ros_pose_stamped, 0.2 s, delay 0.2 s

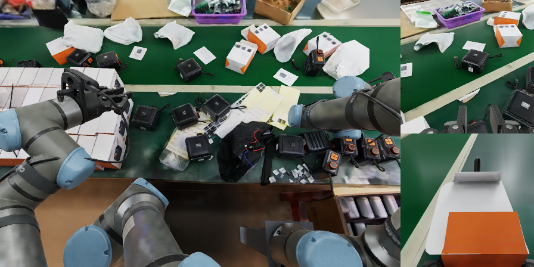R 513 -678 67, 16 -83 -54, -98 -18 -1, 61. L 437 262 233, 71 -41 -58, -50 -87 0, 30. Camera 76 8 752, 40 2 -92, 2 -100 -2
right_pose: {position: {x: 0.5135, y: -0.6782, z: 0.0671}, orientation: {x: 0.672, y: -0.563, z: 0.373, w: 0.304}}
right_gripper: {position: 0.0611}
left_pose: {position: {x: 0.4370, y: 0.2622, z: 0.2327}, orientation: {x: 0.858, y: -0.231, z: 0.444, w: 0.118}}
left_gripper: {position: 0.0298}

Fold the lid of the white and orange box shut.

right_pose: {position: {x: 0.5127, y: -0.6783, z: 0.0670}, orientation: {x: 0.675, y: -0.560, z: 0.372, w: 0.305}}
right_gripper: {position: 0.0876}
left_pose: {position: {x: 0.4369, y: 0.2621, z: 0.2327}, orientation: {x: 0.858, y: -0.230, z: 0.444, w: 0.118}}
left_gripper: {position: 0.0301}
